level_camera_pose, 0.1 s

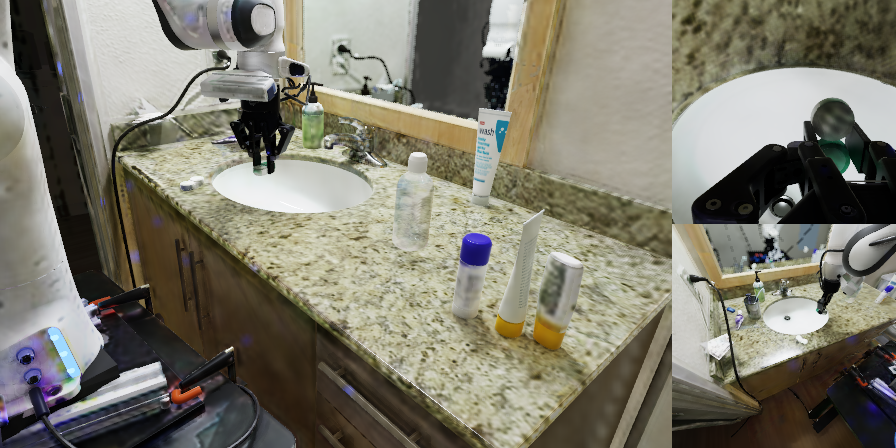R -140 304 899, 1 100 -2, -92 1 39, 27. Camera 377, 1 43 90, 100 -2 0
R465576475501600498408501539027

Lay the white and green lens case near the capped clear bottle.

R472574467500600500411500545000
